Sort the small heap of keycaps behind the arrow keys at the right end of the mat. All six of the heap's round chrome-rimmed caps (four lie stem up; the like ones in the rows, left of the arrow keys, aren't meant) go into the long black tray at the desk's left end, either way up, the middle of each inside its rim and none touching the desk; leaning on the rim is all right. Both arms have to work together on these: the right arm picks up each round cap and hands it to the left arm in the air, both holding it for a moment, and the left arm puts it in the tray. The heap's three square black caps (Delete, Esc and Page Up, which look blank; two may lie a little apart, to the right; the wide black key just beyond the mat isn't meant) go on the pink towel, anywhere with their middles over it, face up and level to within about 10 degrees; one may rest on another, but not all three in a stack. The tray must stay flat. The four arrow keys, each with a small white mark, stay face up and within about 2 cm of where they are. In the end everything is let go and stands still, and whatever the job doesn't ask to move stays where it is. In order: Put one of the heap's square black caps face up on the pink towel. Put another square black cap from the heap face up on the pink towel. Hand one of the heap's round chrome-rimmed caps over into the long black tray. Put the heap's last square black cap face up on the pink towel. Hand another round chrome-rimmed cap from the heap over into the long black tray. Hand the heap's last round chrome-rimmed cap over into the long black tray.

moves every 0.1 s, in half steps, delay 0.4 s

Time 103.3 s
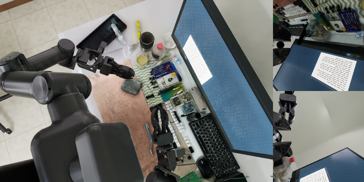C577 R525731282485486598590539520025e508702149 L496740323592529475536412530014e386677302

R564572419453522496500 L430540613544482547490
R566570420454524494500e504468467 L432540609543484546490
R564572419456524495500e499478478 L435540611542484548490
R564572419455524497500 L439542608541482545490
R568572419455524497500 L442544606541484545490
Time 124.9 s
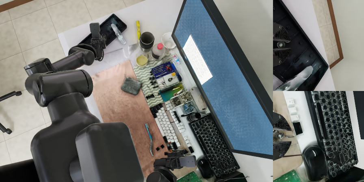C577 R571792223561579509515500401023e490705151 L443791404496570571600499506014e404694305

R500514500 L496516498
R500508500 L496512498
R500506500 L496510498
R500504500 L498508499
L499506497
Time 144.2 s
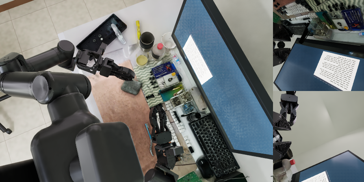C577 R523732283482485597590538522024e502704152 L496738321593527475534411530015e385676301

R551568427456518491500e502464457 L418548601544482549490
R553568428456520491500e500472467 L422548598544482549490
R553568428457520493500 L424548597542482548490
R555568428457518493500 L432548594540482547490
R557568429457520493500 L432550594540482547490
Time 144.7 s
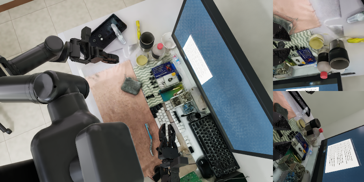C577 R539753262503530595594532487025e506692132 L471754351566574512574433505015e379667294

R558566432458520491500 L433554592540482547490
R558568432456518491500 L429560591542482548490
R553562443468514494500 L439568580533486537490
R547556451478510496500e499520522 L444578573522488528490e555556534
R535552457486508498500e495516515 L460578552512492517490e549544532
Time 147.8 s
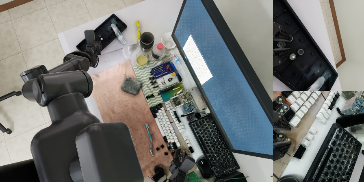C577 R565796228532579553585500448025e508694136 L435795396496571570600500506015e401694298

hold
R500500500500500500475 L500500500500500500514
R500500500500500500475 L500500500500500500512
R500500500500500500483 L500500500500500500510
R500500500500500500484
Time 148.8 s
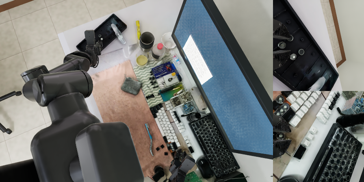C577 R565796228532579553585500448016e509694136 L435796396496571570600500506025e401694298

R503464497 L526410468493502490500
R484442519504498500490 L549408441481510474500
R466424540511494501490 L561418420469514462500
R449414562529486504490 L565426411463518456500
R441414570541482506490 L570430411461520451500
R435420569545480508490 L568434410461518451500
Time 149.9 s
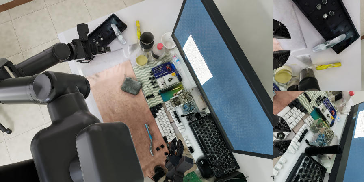C577 R553770245521561576591517462016e507689128 L457767369541583538589455500025e381672292

R442428579547480508490 L574450402456518451500
R441426581549480509490 L578450404458518452500
R440426582549480509490 L580448403456518451500
R440430582549480509490 L581446401457518449500
R444434582541482508490 L578448402465516457500
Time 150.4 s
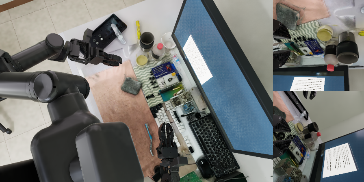C577 R535749265498522598594535494016e501696135 L478751344579561498561421511025e379667299

R448440579532486506490 L577452405469514466500
R458454567521492503490 L562456423481508478500
R465472557508496502490 L548466439492504490500
R480490535 L528476458497502497500
R487500523 L518484471
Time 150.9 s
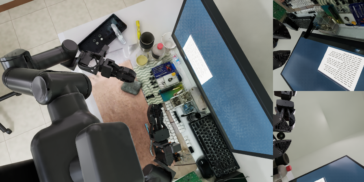C577 R519730286479479596589537527016e497707157 L498738319594516470527411536025e389679306

R498506510 L506492487
R500502504e510500502 L501496494
Re512500499
hold
hold
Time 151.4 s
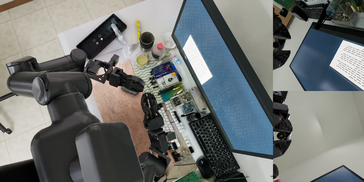C577 R511724298475470592587535535016e495710168 L509730305594504466519412543025e391684302

R503502499
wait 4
L504498491
L508494482
L511494476
L511494476
L508496482
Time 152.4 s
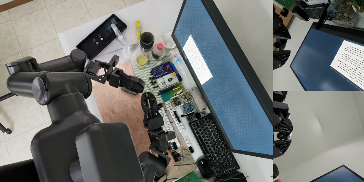C577 R511724298476470592587535534016e496709168 L509730305594504466519412543025e391684302

L503496488
L501500494
hold
hold
hold
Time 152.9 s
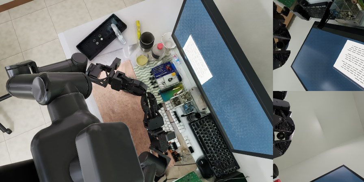C577 R511724298476470592587535534016e496709168 L511728301594504466519412543025e391684299

L500502500500500500474
L500502500500500500474
L500502500500500500483
L500502500500500500485
L500502500500500500485
L500500500500500500485
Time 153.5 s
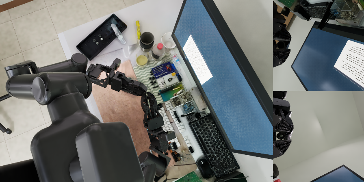C577 R511724298476470592587535534016e496709168 L511728300594504466519412543017e390684298

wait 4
R500500500500500500514
R500500500500500500510
R500498500500500500508
hold
R509498484e521496483 L491506516
R518496471e525492470 L480512533
R532516444493508501500 L457528564507498508490
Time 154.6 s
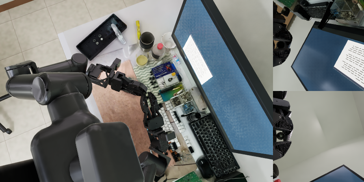C577 R511724298476470592587535534023e496709168 L511728300594504466519412543016e390684298

R545534426486516507500 L435540584513496515490
R553560414471534515500 L414552599526488530490
R555566415460548519500 L406554604537484544490
R541566415458550520500 L401550600542482548490
R540566417458550520500 L401546600544482549490
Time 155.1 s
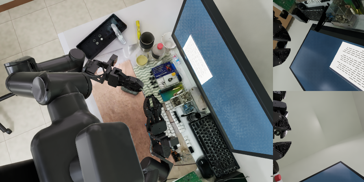C577 R515723293478471593588536532025e499708163 L507731306594506466521412542016e390683302

R540566419459550523500 L401546600543482551490
R541566422459550523500 L406542600541482550490
R542564423459550521500e442476478 L407542596542482548490
R544564423459552521500e443488496 L410542595544484549490
R546562424459552521500 L413542594542484548490
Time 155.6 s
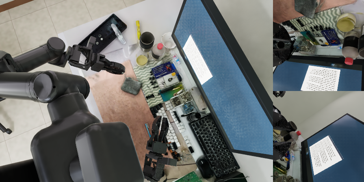C577 R532742270525508596581553474025e489699139 L481747334584553490553417517016e379668298

R547562427459552521500 L417542594542482548490
R551560429459552521500 L420544591543482546490
R551562429459552521500 L424544588541484545490e516534499
R556558431460552519500 L422550587540484547490e523544513
R557562429460552519500 L420556587542484548490
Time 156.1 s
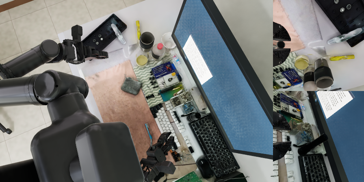C577 R545760250560549564546544423025e477695137 L454761360550582528585448501016e377664289

R558564432464546516500 L431566578532486537490
R558568432467542514500 L435574574522488528490
R546560444481526509500 L454574556514492517490
R535550457491512505500e549510503 L477572531506496505490
R520538472495504502500e547504484 L494554513
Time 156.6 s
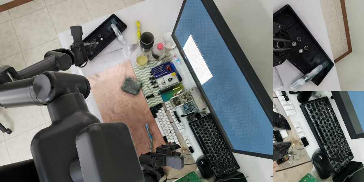C577 R557777230565575509497514401025e474703152 L431773384506576564599490502016e382675288

R512524488 L500534504
R500512500 L505514503
R499506497 L504504502
hold
hold
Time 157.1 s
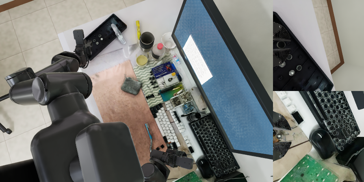C577 R566790219561579488480501402025e482707160 L422789393495570571600500507016e392687293

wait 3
R500504500 L500506500
R501510498 L500512500
R501510498 L501512498
R500512500e523500493 L501514498
R499512502e528500493 L499516497
R501512498 L499516497
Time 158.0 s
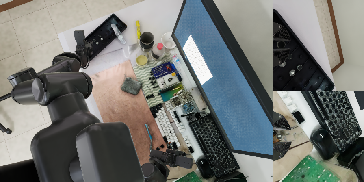C577 R566791218561579488481500402025e483708160 L423791394495570571600500507016e394689293

R500512500 L499514497
R500514500 L501514498e504502511
R499508502 L501510498e502498510
R497504503e520500494 L501508498
R499504502e523500493 L501508498
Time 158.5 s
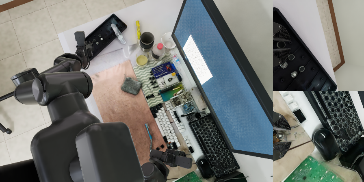C577 R566794218561578488481500402025e486708160 L423794394495570571600500507016e395690294

L501506498
hold
hold
hold
R498500499500502500475 L501500498497502501514
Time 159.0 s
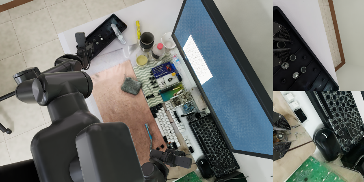C577 R566796218561579488480501402025e489708159 L423796393495570571600500507016e396691295

R500500500500502500475 L500500500497502501511
R499500502499500502483 L499498502500500500508
R499500502499500502485
R499500502500500500485
R500500500500500500485
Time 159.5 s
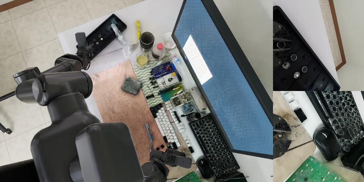C577 R566796218561578488480500402018e489708159 L423796393496571571600500506017e396691295

hold
R498494499 L500482500
R498486499 L500466500
R500472500 L512438488497502497500
R500462500 L526418472494502493500
R485440524508492497490 L549414450485508480500
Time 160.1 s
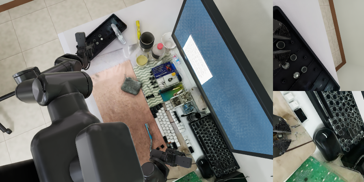C577 R566796219560579488480500402015e489708159 L423796393496571570600500506025e395690295

R467424547514484493490 L567422432475514469500
R447422566528466487490 L571430423467516461500
R440424578537452482490 L574436420465516457500
R432432570540446481490 L574440422463518456500
R434434575541446482490 L576444421464518455500
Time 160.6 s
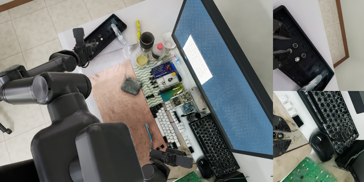C577 R566787221561578490482502402015e489707156 L429781387503575566600492505025e386680292

R435438569540446481490 L574446422463516456500
R436436572540448481490 L575448418461516456500
R439440571540448481490 L576450421463516456500
R440442572540448481490 L572454421463516456500
R446442570541448479490 L578454417461516456500
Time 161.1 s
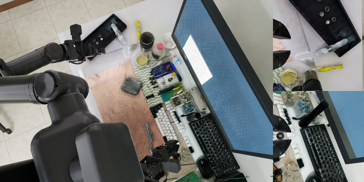C577 R551766243566559547529537412015e487697137 L453764364548582531586450500025e377664293

R449438571541448477490e518518524 L580456418461516456500
R450440574540448476490e519528540 L583454415462516454500
R454438576541450479490 L583454415461516456500
R456438577542450480490 L584454413461516456500
R454438580542450480490 L587454412462516454500
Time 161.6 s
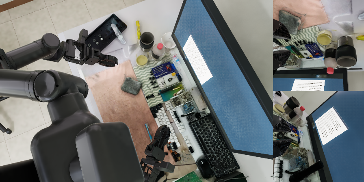C577 R537750261542526587568554451015e491694133 L472752344578562499562422511025e377661300

R455440583538456480490 L583456415468514463500
R454440585533460482490 L579458420475512473500
R459456574518476489490 L561462434485506484500
R469468563510490493490 L548468445493502492500
R475490539 L528480464
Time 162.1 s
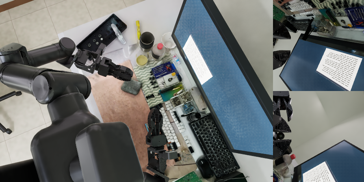C577 R522733280497484599588547510015e498703148 L494738321594519472529411534025e386673309

R486500525 L514490475
R496506509 L505498489
R498502504 L501500494
hold
hold
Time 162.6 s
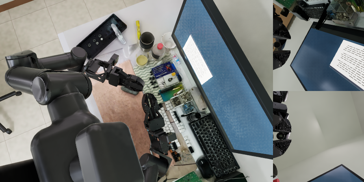C577 R512723297476469592587535534015e502708166 L508730306594503465519412543025e391681307

hold
L507500490
L513498482
L515494476
L514492475
L510494483
L505496489
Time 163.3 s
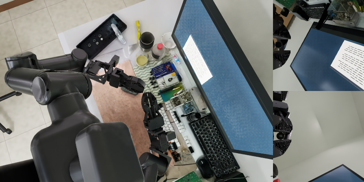C577 R512724298476470592587535534015e502709167 L509730305594504465519412543025e390681306

L503500495
hold
hold
hold
L500502500502500501475
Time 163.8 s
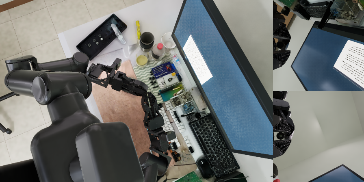C577 R512724298476470592587535534015e502709167 L512728300594503466519412544025e390682303

L500502500502500501475
L500500500500500500483
L498500499500500500486
L498500499500500500486
L500500500500500500486
